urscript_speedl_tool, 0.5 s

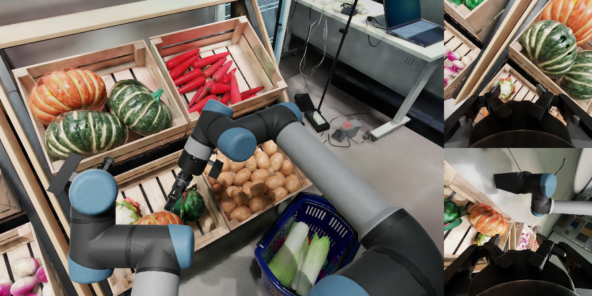R -137 652 412, -45 75 -48, -9 -58 -81, 85. L -336 590 431, -41 70 58, 41 -42 81, 85. Camera 1459, 0 73 69, 100 0 0

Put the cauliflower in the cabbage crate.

halt
